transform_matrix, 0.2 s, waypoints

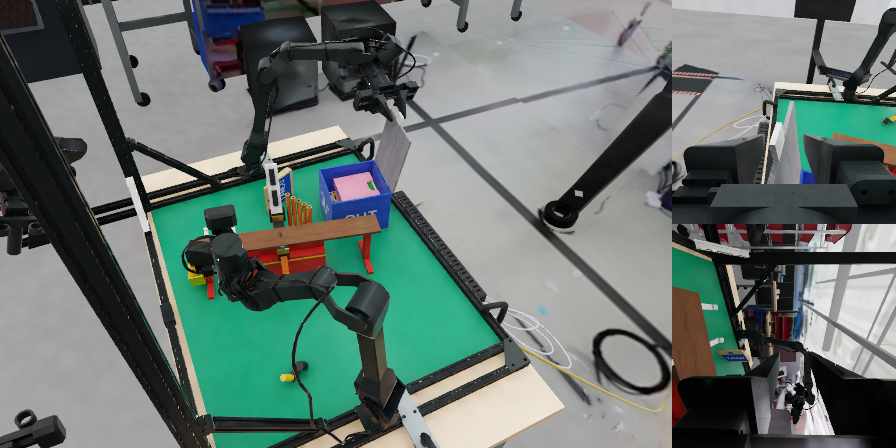R -188 -4 291, 14 99 4, 2 -5 100, 33. L 341 136 331, -1 -93 -37, -100 -2 7, 38. Camera -272 -810 1052, 29 64 -71, 91 -41 0
right matrix: -0.990 0.016 0.138 -0.188 0.137 -0.046 0.989 -0.004 0.022 0.999 0.043 0.291; gripper: 0.033
left matrix: 0.069 -0.998 -0.006 0.341 -0.366 -0.019 -0.931 0.136 0.928 0.066 -0.366 0.331; gripper: 0.038

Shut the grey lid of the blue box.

right matrix: -0.990 0.017 0.139 -0.188 0.138 -0.046 0.989 -0.003 0.024 0.999 0.043 0.291; gripper: 0.034
left matrix: -0.079 -0.993 -0.083 0.309 -0.343 0.105 -0.934 0.141 0.936 -0.046 -0.349 0.332; gripper: 0.025
